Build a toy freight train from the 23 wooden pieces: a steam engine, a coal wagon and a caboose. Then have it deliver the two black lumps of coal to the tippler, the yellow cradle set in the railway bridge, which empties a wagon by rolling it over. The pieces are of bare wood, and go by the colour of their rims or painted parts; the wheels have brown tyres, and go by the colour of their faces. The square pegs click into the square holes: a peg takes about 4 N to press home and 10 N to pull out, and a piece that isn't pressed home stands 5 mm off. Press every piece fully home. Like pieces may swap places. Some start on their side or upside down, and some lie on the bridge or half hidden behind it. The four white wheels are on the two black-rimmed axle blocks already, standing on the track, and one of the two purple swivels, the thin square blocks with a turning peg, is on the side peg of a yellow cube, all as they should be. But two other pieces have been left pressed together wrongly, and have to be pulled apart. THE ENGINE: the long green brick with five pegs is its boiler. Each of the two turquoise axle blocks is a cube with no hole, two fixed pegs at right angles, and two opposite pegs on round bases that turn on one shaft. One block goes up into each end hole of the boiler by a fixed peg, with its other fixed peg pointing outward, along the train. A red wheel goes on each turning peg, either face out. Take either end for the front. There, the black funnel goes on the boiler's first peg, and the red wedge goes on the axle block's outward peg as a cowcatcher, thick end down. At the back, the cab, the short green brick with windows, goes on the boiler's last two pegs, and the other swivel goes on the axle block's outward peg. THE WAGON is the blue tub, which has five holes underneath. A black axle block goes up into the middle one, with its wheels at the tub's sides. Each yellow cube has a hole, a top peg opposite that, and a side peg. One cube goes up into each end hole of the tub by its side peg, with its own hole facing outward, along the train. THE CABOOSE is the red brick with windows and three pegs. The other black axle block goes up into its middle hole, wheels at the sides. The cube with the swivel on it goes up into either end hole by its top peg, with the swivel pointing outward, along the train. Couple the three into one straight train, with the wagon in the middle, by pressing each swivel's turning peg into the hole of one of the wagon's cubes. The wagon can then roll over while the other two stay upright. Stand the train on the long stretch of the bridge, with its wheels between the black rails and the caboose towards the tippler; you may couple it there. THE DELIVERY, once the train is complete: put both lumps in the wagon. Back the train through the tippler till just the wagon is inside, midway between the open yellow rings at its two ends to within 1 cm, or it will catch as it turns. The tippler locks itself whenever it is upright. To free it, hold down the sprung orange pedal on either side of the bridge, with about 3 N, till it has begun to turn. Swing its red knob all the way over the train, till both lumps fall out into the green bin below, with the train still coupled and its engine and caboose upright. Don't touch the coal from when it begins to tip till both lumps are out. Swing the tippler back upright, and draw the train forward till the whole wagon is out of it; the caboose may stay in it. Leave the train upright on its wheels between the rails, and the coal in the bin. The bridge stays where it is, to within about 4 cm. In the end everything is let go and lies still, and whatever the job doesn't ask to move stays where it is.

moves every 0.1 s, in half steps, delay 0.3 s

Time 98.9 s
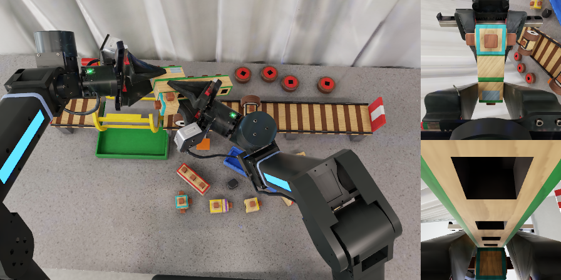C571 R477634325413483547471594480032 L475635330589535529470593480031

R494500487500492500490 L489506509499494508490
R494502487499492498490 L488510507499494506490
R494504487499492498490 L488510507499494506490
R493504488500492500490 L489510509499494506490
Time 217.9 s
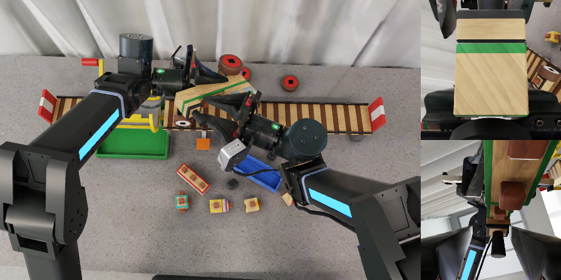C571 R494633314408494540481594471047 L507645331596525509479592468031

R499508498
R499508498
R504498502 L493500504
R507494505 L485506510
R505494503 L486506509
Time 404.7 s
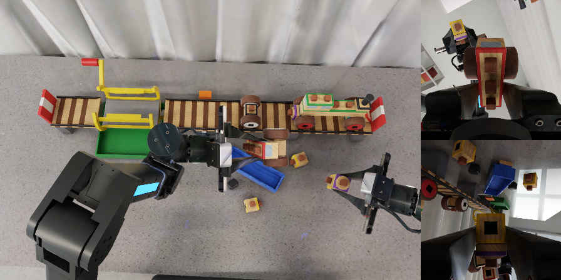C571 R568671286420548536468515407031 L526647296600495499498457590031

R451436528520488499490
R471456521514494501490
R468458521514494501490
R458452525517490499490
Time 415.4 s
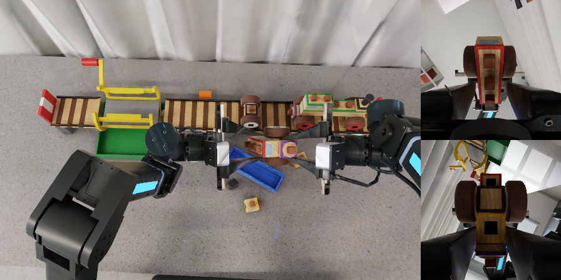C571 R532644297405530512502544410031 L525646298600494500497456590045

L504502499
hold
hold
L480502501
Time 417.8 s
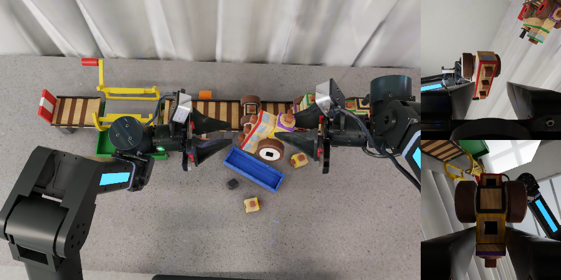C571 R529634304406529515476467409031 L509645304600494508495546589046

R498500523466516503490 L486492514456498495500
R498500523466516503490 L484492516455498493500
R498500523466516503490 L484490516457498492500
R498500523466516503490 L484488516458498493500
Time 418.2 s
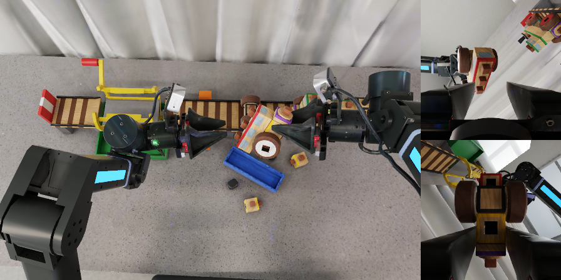C571 R528634306406530516470447420031 L506644306599494510496566575046

R498500523466516503490 L486490514458498493500
R496500524466516503490 L484492516457498492500
R498502525466516503490 L484490516457498492500
R498500525467516504490 L483488514458496490500
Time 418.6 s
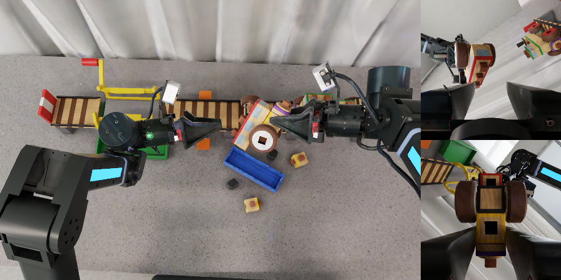C571 R527633309406529517467426441031 L504644308599494513499586551046

R498500525467518504490 L483490514458496490500
R498498525467518504490 L483490514458498490500
R498500525467518504490 L483490514460498492500
R496502524467518504490 L485490513460498492500
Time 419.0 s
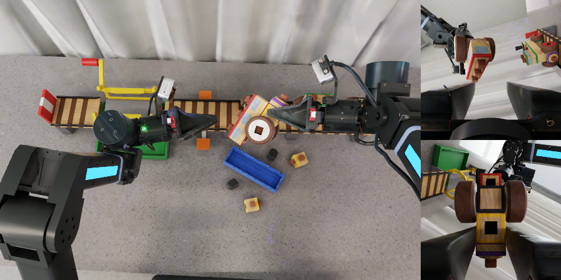C571 R526632311406529518466413464031 L501643310599493516503597525046

R496504527467518504490 L485490513458498490500
R496510527467518504490 L483488514460498489500
R496516527468516506490 L484488516460498489500
R498520525468516506490 L492488515463498489500
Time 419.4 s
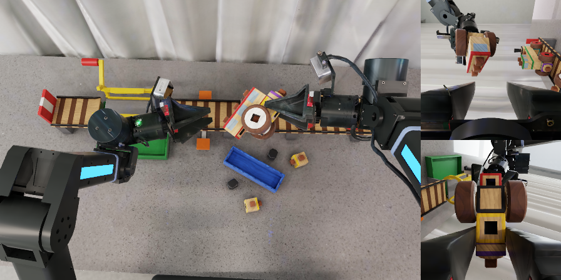C571 R524632313406528520469405489031 L499642312598493519507600497046

R498520525471516506490 L498488517465498490500
R498518523475516505490 L518488519475498492500
R498516523481514503490 L531490518485498494500
R499512521487510500490 L533494512492498496500
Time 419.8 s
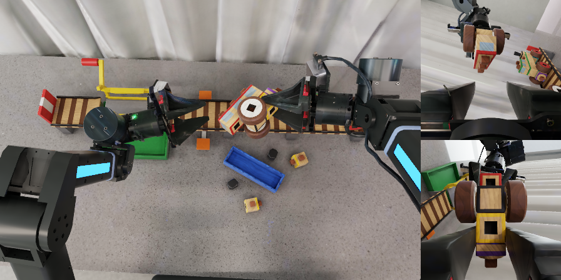C571 R523633315406528520474404512031 L497641314598493520512596475046

R501510520492508499490 L525496511
R503510519496508498490 L520496512
R504506517500508497490 L519496510
R503508516500506497490 L516496507
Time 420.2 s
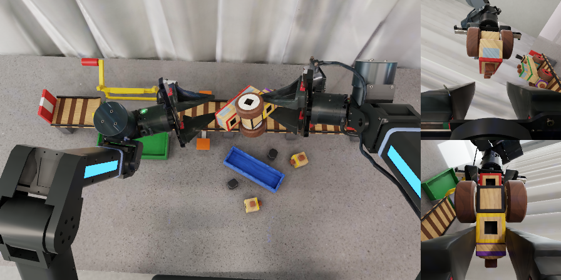C571 R522635316406527522480406529031 L501640316597492522516591463046

R503508516500506497490 L515496508
R503508516500506497490 L515496508
R503508516502506496490 L515498508
R503508516502506496490 L509498505
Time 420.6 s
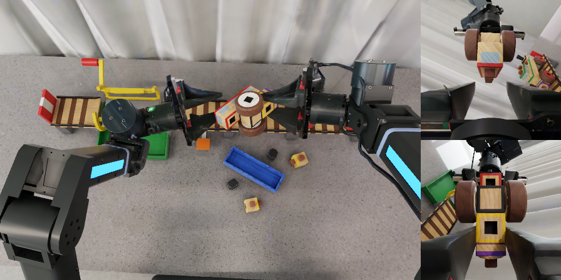C571 R522636316406526522483408536031 L505639317597492522516591461046

R502508514505504496490 L504498505
R503506513506504495490 L501496504
R503506513506504495490 L500496503
R504506515506504495490 L500496503
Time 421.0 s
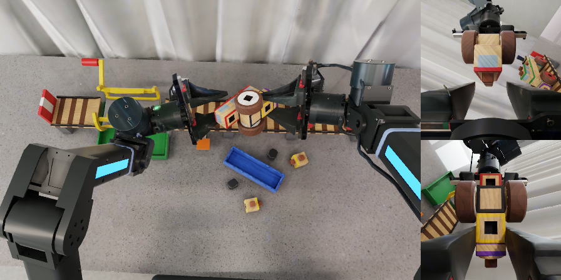C571 R522636317406526522484409539031 L508639318597492522516591461046

R503504510506502495490 L500496503
R501502507 L500496503
R501500504
hold
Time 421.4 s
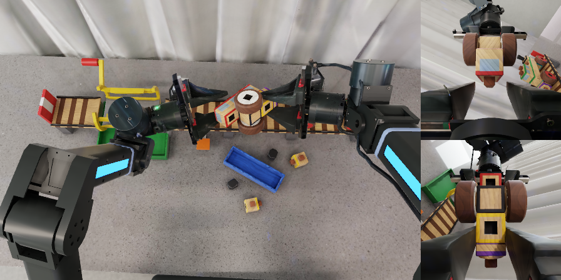C571 R522637318407527524483409538031 L508639318597492523516591461046

hold
hold
hold
L514500504
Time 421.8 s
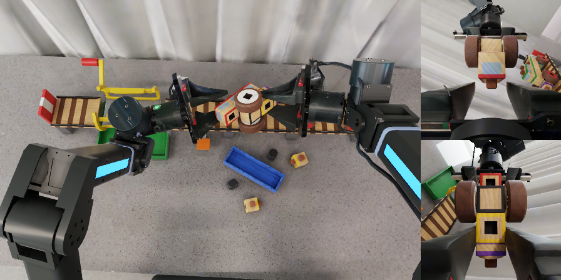C571 R522637318407528524482409537031 L508639318597492523516591463046

L526500507
L524500504
L518502503
L515502506
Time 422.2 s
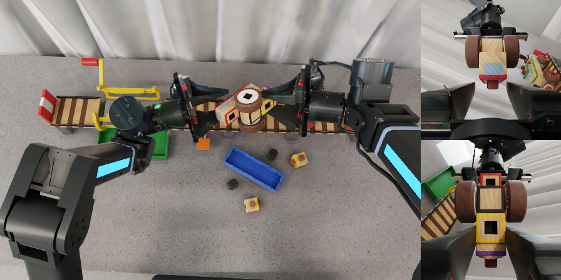C571 R522637318407528524482409536031 L509638319597491523517592464046

L518502506
L517502504
L511502504
L511502504
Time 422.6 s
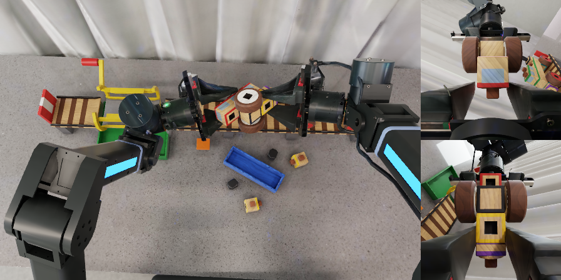C571 R522637318407528524482409537031 L513638320597491523517592464046

L514502504
L511502504
L504502502
hold
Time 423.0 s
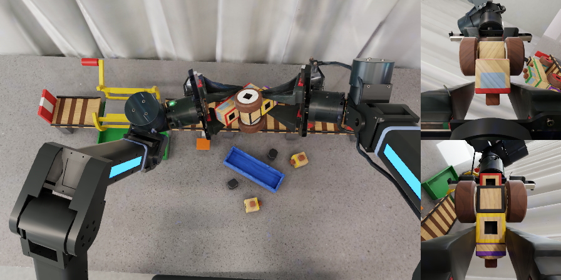C571 R522637318407528524482409537031 L515638320597491523517592464046

L500504500499500498460
L500502500499500498460
L500502500497500500467
L500500500497500500469
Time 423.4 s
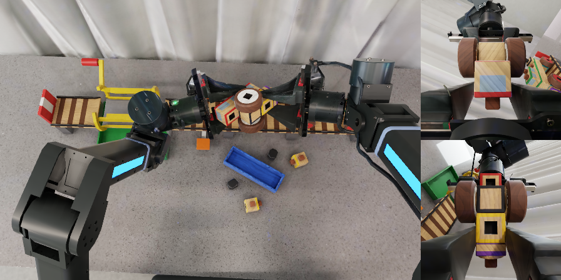C571 R522637319407528524482409537031 L517638320597491523517592464039

L500500500497500500469
L500500500497500500469
hold
hold
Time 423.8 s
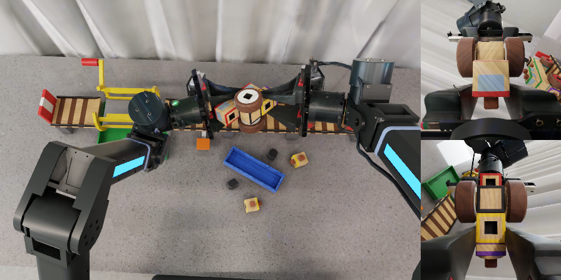C571 R522637319407528524482409537031 L517638320597491523517592464031

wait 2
R500498500501500502516
R500498500501500502516
R500500500501500502514
R502504499 L500496500
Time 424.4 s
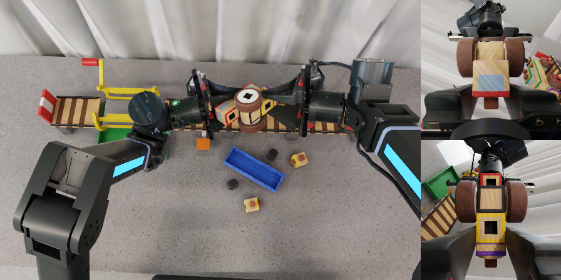C571 R522637319407528524482409537031 L517638320597491523517591463031

R506502498 L500496500
R510500497 L500496500
R510500497
R507498496
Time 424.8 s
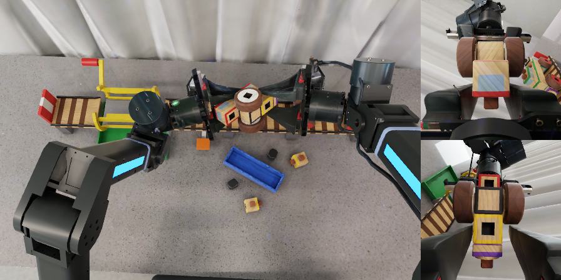C571 R522637319407527524482408535046 L517639321597492523517591461031

R505496496 L496504508512502508490
R505496496 L493512519523502515490
R506496498 L488518526528502521490
R506498498 L486522527529502523490
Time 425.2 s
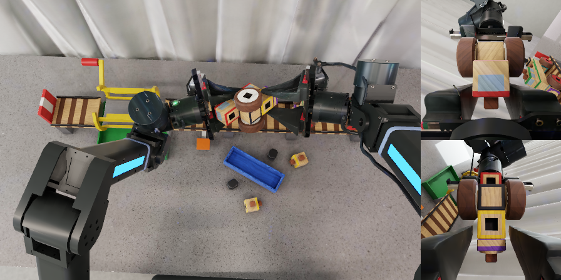C571 R524637318407527525483409537046 L517638321597492523516591463031

R503498497 L487524529532504526490
R503498497 L489524527535506526490
R503498497 L486526527536506527490
R504496499 L486528527536506527490
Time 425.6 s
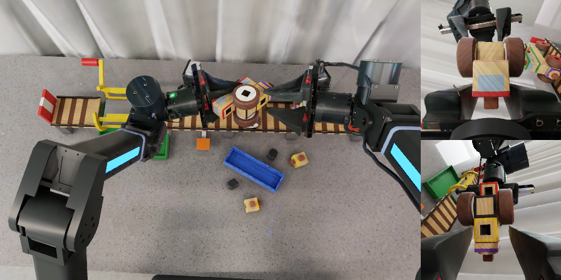C571 R525637318407527525483409537046 L515641326598500522505598479031

R503496497 L486528527536506527490
R503496497 L485528526536506527490
R503498497 L485526526536506527490
R503498497 L485526528536506527490
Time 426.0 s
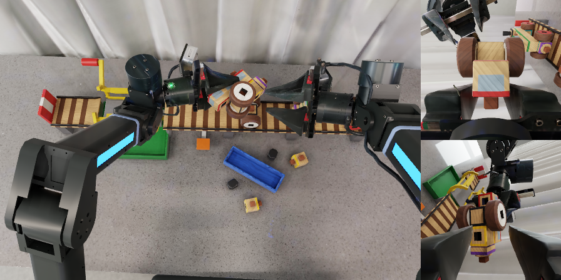C571 R525637318407527525483409537046 L513644331597510522490600499031

R503498497 L485526528535506526490
R503496497 L485526528535504526490
R503496497 L483524527535506526490
R503496497 L483522527535506526490
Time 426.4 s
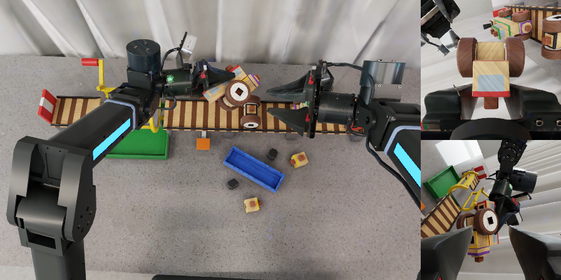C571 R526636318407527525483409537046 L510648337595521523474594522031

R503498497 L481522518535512523490
R503498497 L481524511535516523490
R503498497 L479526499532522520490
R503496497 L478524492531526518490
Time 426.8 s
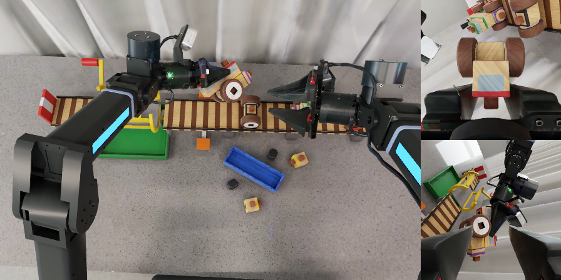C571 R527636317407527525483409537046 L507652343591532527459579545031

R503496497 L477522485528532515490
R503496497 L478520479527534514490
R503498497 L478520474526536512490
R504498499 L478520474526536512490
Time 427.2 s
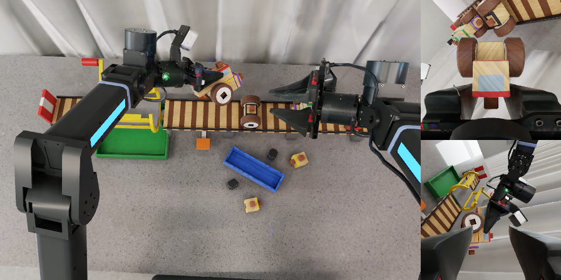C571 R527636317407527525483409537046 L503657345588540524455561565031

R503496497 L480518473526536512490
R503496497 L480516473526534510490
R503498497 L480516475526534510490
R503498497 L476518478525532511490
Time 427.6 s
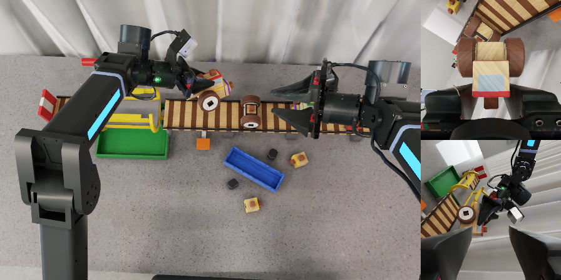C571 R528636317407527525483409537046 L498661343587547515463543583031

R505498496 L475520476523532512490
R505496496 L477520475523532512490
R506496498 L480518475522530511490
R506496498 L481516477520528509490
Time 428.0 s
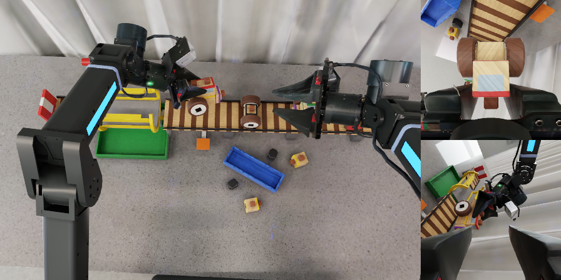C571 R529636317407527525483409537046 L494664340585552508476526594031

R505496496 L485520482516524507490
R505498496 L487522485512518505490
R503498497 L494514487504512502490
R505496496 L498512488499506498490
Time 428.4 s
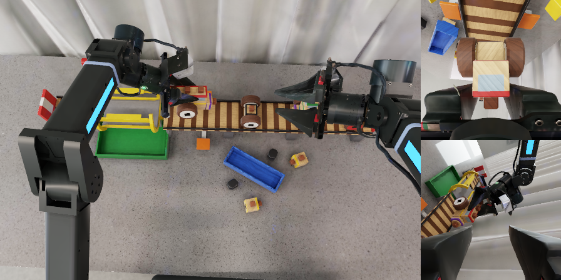C571 R530635317407527525483409536046 L489669338580561502494505600031

R505496496 L501512489496502495490
R506498498 L501514489493502495490
R505498496 L500512490493502495490
R505498496 L501512492495502494490
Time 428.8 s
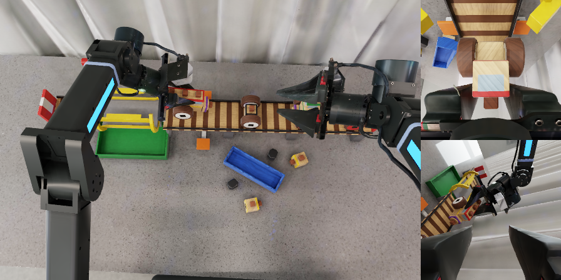C571 R531635316407527525483409537046 L488672337577564501501498600031

R505498496 L502512490496502495490
R503498497 L502508490493500495490
L502502490493500495490
L504498489492500494490
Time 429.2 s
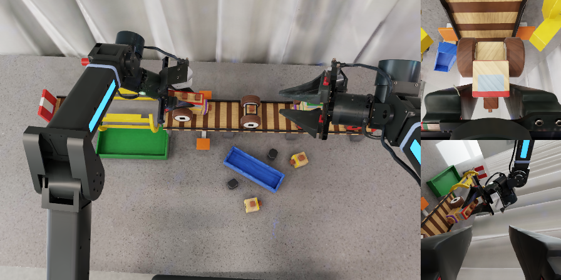C571 R532635316407527525483408536046 L487675337577564500502497600031

L504498489492500494490
L504498489492500494490
L504498489492500494490
L504498492493500495490
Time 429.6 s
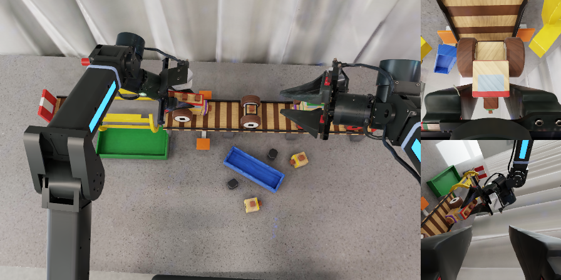C571 R532634316407527525483408536046 L487676337577564500502497600031

L505496493496500495490
L503496497
L502496499
hold
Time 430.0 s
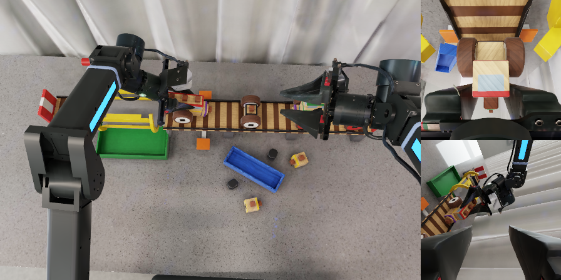C571 R532634316407527524483408536046 L487676336577563499502499600031

hold
hold
hold
hold
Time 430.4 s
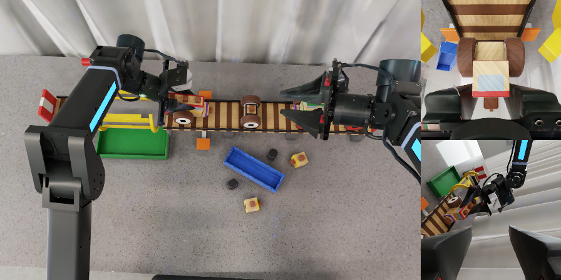C571 R532634316407527524483408536046 L487676336578562498502500600031

L500502500
L500506500499498498490
L500512500
L500512503
L500512503
L500514500
L500516500
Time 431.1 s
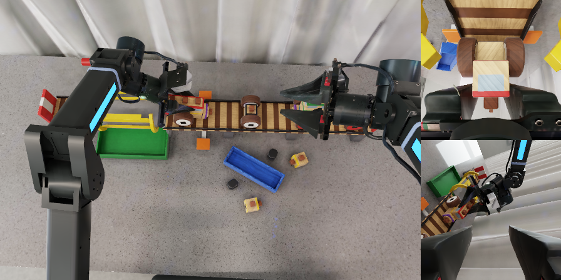C571 R532634316407527524483408536046 L487677335578562498501501600031

L500516500
L500512500
L500508500
L500508500
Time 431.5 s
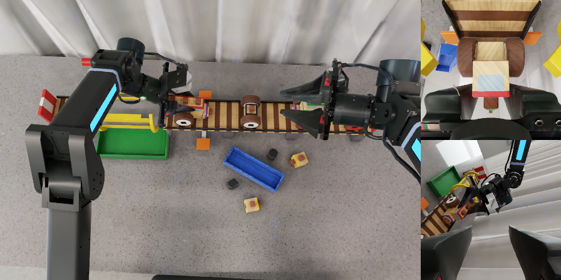C571 R532634316407527524483408536046 L487678336579562499501500600031

L500508500
L500506500
L500504500
hold
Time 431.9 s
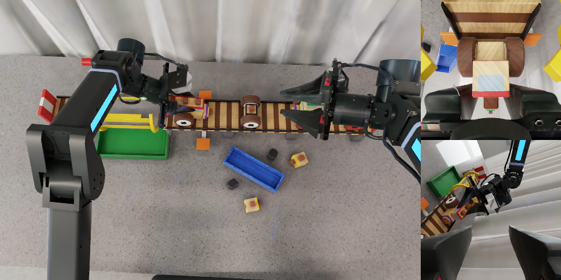C571 R532634316407527524483408536046 L487679336579562499501500600031

hold
L498504501
hold
L497504500
L497504500
L497504500
